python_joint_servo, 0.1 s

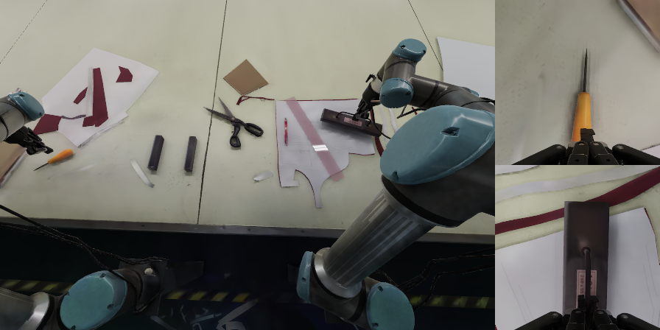R joints 69 -61 90 -119 -90 -92, 655 -457 84, 0 1 -100, -95 32 0, 6. L joints 122 -62 93 -121 -90 85, 464 800 70, 0 0 -100, 79 61 0, 0. Camera 114 -17 782, 40 2 -92, 3 -100 0
right.servo_j([1.206, -1.062, 1.567, -2.072, -1.569, -1.612])
right.gripper.move(0.006)
left.servo_j([2.133, -1.083, 1.632, -2.117, -1.570, 1.478])
left.gripper.move(0.000)

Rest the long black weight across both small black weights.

right.servo_j([1.206, -1.064, 1.565, -2.075, -1.568, -1.612])
right.gripper.move(0.000)
